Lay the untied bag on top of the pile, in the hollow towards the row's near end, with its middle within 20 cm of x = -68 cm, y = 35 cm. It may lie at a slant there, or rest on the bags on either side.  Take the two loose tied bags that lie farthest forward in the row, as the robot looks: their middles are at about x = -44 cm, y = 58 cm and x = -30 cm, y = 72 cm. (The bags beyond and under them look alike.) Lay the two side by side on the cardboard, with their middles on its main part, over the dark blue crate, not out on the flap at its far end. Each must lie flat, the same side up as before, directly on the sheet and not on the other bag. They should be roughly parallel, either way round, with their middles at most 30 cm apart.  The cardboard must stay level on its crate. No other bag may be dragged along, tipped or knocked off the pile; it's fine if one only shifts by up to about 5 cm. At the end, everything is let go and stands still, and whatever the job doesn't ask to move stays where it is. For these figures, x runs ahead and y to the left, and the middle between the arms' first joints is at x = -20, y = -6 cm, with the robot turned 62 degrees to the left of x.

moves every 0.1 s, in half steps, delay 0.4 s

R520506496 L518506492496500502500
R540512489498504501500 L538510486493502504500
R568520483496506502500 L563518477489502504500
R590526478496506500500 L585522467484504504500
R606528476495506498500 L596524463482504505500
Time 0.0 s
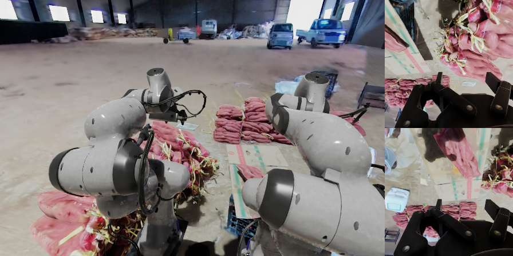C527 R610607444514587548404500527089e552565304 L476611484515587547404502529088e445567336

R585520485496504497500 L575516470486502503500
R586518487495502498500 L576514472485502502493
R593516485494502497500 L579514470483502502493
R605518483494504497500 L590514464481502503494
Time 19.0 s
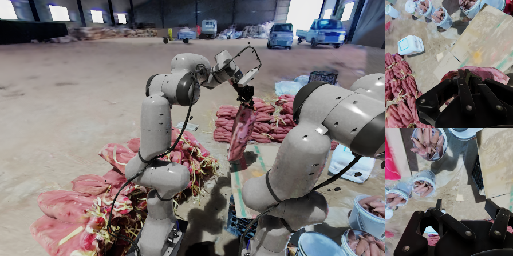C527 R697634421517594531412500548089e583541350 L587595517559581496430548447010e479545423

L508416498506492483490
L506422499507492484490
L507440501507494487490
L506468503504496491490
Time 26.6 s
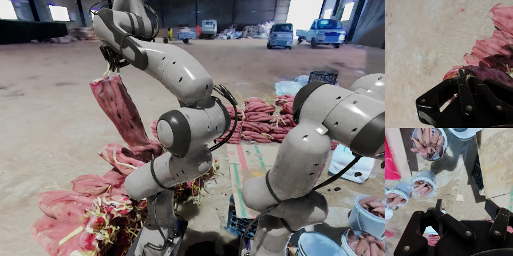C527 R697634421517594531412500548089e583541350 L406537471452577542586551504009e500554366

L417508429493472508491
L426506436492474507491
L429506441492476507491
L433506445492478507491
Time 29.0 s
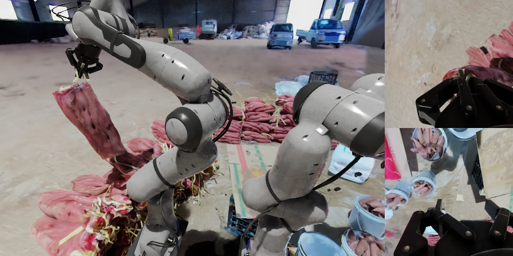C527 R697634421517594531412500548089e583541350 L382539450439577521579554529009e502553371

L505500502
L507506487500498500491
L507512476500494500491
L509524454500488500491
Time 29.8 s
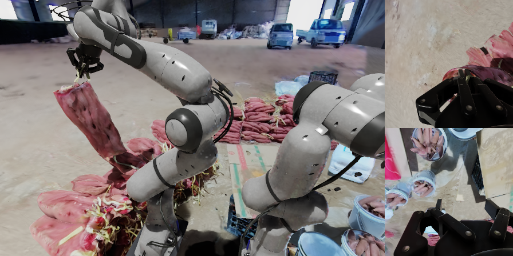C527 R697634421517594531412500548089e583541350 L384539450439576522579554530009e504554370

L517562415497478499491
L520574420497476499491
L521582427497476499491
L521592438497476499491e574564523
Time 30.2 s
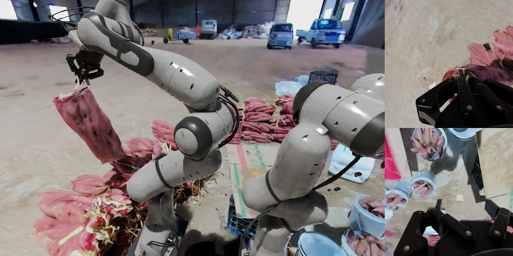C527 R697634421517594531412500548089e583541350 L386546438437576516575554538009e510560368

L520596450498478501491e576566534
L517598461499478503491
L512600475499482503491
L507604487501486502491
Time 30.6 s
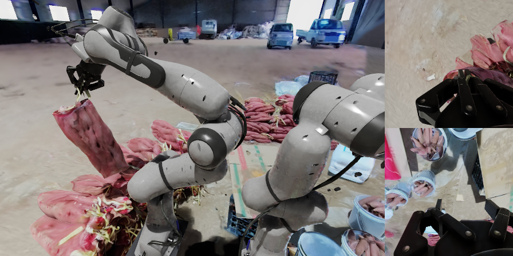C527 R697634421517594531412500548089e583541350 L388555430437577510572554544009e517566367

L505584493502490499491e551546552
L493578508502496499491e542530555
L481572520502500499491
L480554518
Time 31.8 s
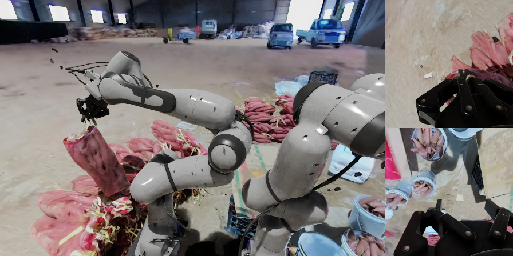C527 R697634421517594531412500548089e583541350 L383582436433573508567556548009e527573375

L440606561495518475491
L457604542494514473491
L459612541493514472491
L461620542494514469491
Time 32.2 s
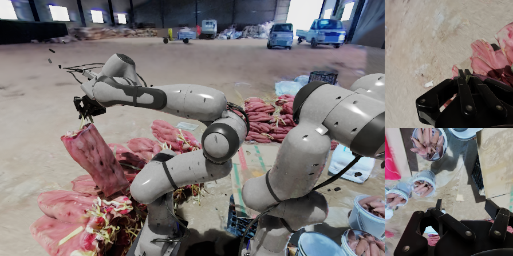C527 R697634421517594531412500548089e583541350 L374583447432571516570557543009e520564378

L458628548494516469491
L470624533494512469491
L469630531495510466491
L469634531494512464491
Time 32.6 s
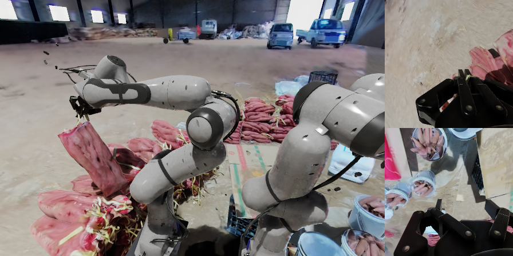C527 R697634421517594531412500548089e583541350 L366586457434572522574556537009e510555381

L466640537496512463491
L479634523495510466491
L477638524494508464491
L478642526494510464491
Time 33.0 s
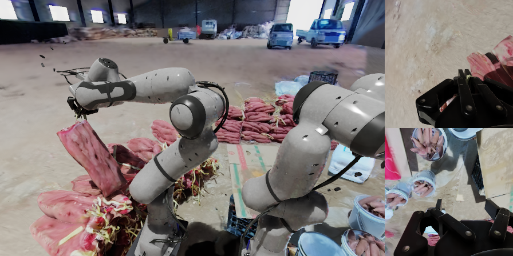C527 R697634421517594531412500548089e583541350 L360590465437573526577555533009e500549384

L477648533496510463491
L488638520495508466491
L488642520496506463491
L489644522496506463491
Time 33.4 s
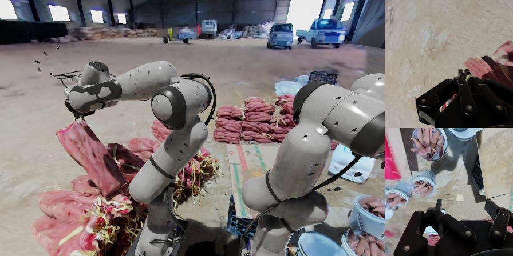C527 R697634421517594531412500548089e583541350 L352596474442576531582551528009e487543388

L485648527495508462491
L494632515495506466491
L494634517497504465491
L493632520497504465491
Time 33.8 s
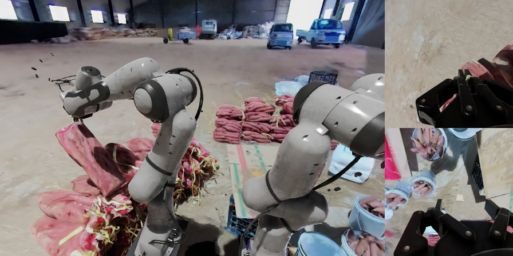C527 R697634421517594531412500548089e583541350 L347603481447578534585547524009e476540393

L490636524497506465491
L499618514497504470491
L497620515499504469491
L495622516499504469491
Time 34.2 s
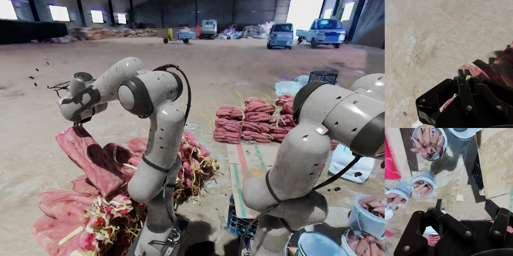C527 R697634421517594531412500548089e583541350 L341615488455582536589540519009e463539399

L493628520499504469491
L500612512498502471491
L501616513498502471491
L499618514500504470491
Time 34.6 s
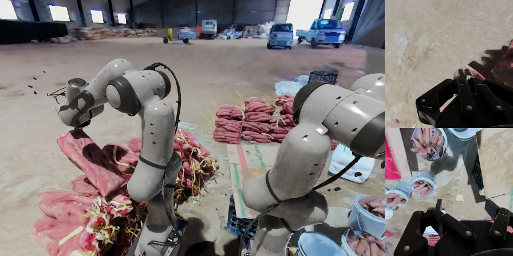C527 R697634421517594531412500548089e583541350 L337623493461584538592535517009e454540404

L498622517501504470491
L497630520500504468491
L497632520500504468491
L500630521500504468491
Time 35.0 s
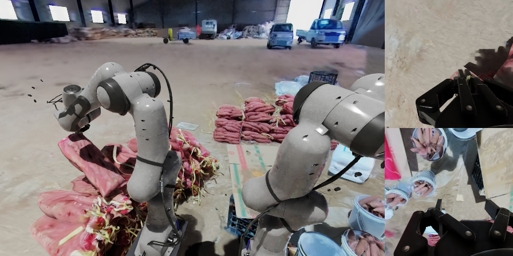C527 R697634421517594531412500548089e583541350 L333634499468586538595529515009e444543410

L503628519500504468491
L508628518500504468491
L511608512501504470491
L514608508503502469491
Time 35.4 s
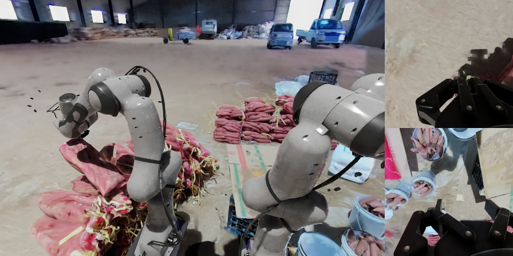C527 R697634421517594531412500548089e583541350 L329648503475588540597522513009e434548416

L516610507502502467491
L518596504503502469491
L521600505503502469491
L523604504506502469491
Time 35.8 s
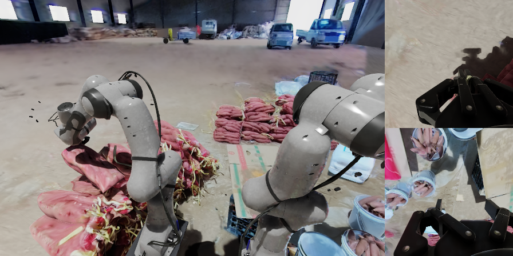C527 R697634421517594531412500548089e583541350 L326661507481590539598516512009e425554421

L525606504506502469491
L526604502506500469491e454548521
L527590499505500472491e464540518
L528582496505502477491
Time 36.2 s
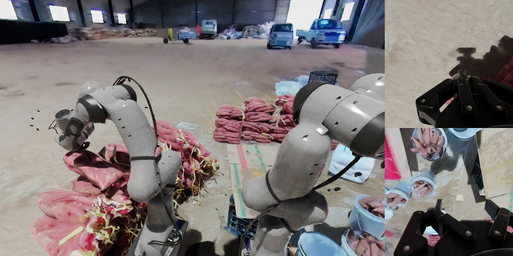C527 R697634421517594531412500548089e583541350 L324674509488591540599508512009e417560425

L527576494502502478490
L528570493503502480490
L529568491503502480490
L533566489503502480491
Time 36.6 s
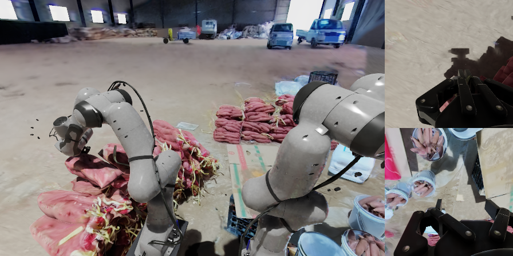C527 R697634421517594531412500548089e583541350 L324682510493591541599502513010e413565426

L534568488503502480491
L533572486502502478491
L533576486502502478491
L535580485502500478491
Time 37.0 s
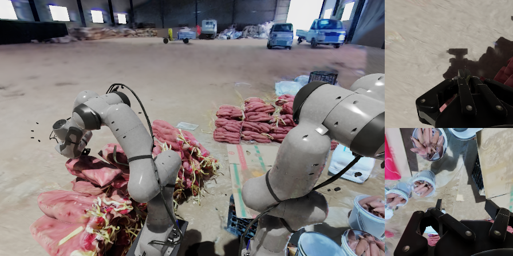C527 R697634421517594531412500548089e583541350 L323685511494591541599501512009e411567428

L535578485502500478491
L534574483502500478491
L535570481502500478491
L535568481502500478491
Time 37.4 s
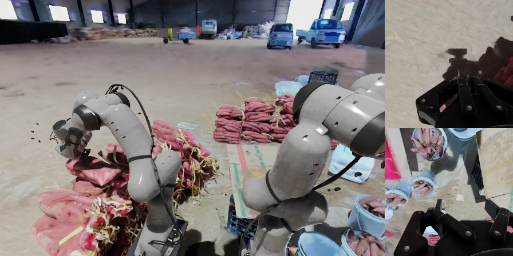C527 R697634421517594531412500548089e583541350 L323686512495591542599500512009e410568428

L535568481502500478491
L535568481502500478491
L535566481502500478491
L535566481502500478491
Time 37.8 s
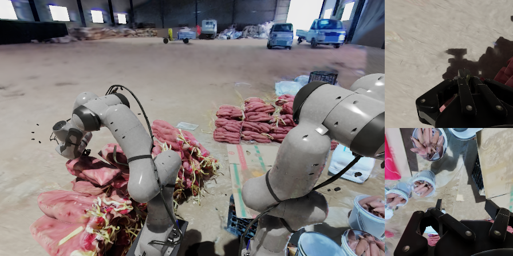C527 R697634421517594531412500548089e583541350 L323687512496591542599500512009e410569428

L535566481502500478491
R490502515500504504500 L523540487500500488522
R481504527504506507500 L508514493500500496522
R475506534505506509500 L501500497500500500522
R458510553508510514500 L508508489498498496540
R500500500500500500500 L500500500500500500536
R500500500500500500500 L500500500500500500528
R504498491 L508512493498500496519
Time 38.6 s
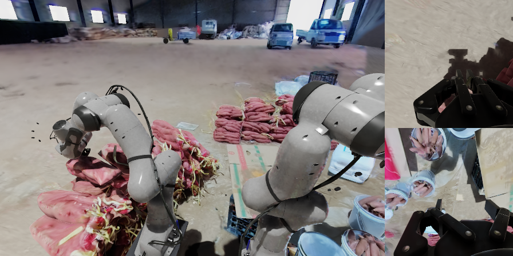C527 R696634423516594531413499549089e583541350 L321684514493590543599503511026e410569429

R503498494 L532536483496500489510
R503500494 L550560470492500482500
R502500495 L556572465491500480500
R502500495 L557574462491500480500
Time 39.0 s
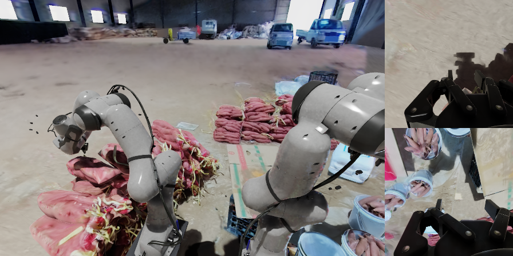C527 R695634425515593532414497550089e583541351 L313674520483587546599513511061e410569429

R502500495 L557574462491500480500
R502500495 L553568464491500480500
R502500495 L541552471495500482500
L526528481498500488500
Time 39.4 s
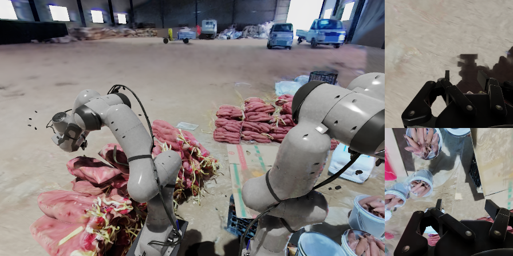C527 R695634425516593532414497550089e583541351 L313674520483587546598514511062e410569430

L511506491501500493500
L504494500
L500490504
L500490504
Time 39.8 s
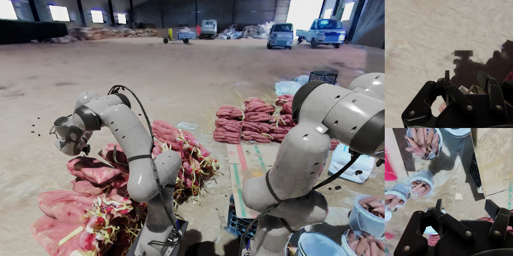C527 R695634425516593532414497551089e583541351 L319683516490590543599507510062e410569430

L500490504
L500492504
L500494504
hold
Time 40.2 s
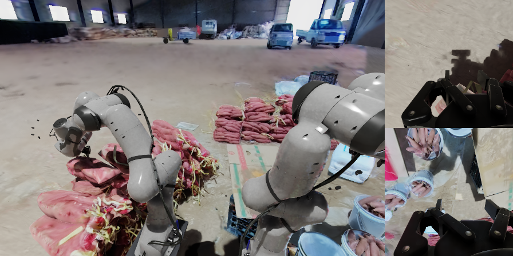C527 R695634424516594532413498550089e583541351 L320683515491590543599505511062e410569429

hold
hold
hold
hold
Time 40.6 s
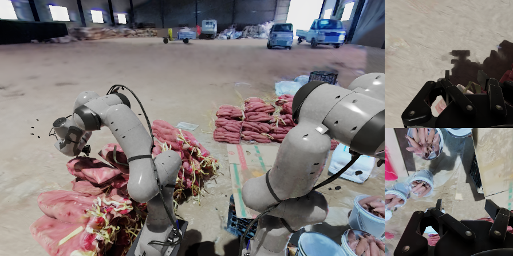C527 R695634425516593532413498550089e583541351 L320682516491590543599505511062e410569429

hold
R486504517503502505500 L500482500
R473506533505506509500 L501460502
R455510555510510515500 L508434507498502501500
